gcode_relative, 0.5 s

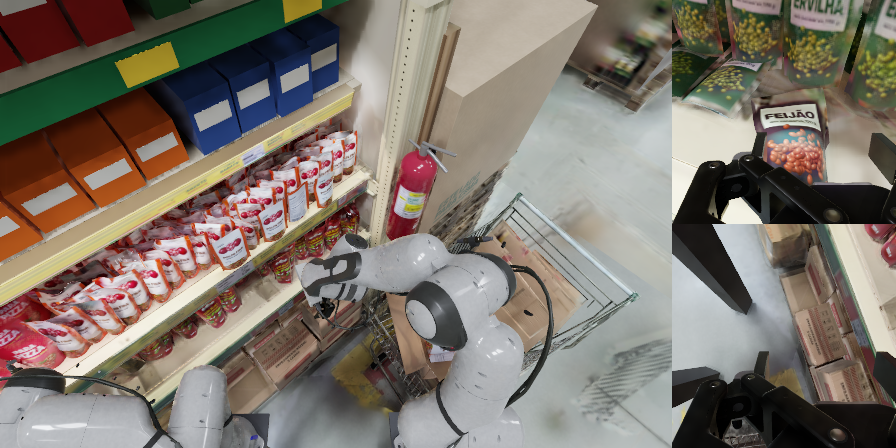R 391 58 -43, -17 40 -90, 93 38 0, 89. L 90 835 -285, 43 76 -49, 88 -48 2, 89. Camera -93 -9 1133, 57 -1 -82, -1 -100 1

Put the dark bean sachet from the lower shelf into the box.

T2 G91 G1 X0.3 Y0.5 Z-0.9 A0.2 B0.1 C0.3 S88.7
